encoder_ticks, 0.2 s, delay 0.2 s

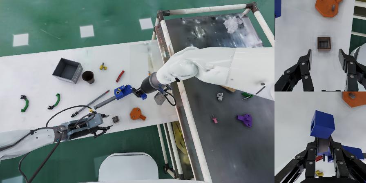R joints 95 -69 -103 74 -108 -45 -79, 378 -41 77, 10 29 -95, -75 65 12, 23. L joints -34 41 56 -80 69 22 7, 217 114 52, 24 -60 -76, -92 -38 0, 53. Camera 138 0 809, 32 -6 -95, -2 -100 5
3126,1262,873,2887,816,1539,1147,23,1664,2512,2683,1139,2828,2304,2127,53

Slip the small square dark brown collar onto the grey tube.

3126,1262,873,2887,816,1539,1147,0,1652,2549,2687,1178,2832,2306,2139,54
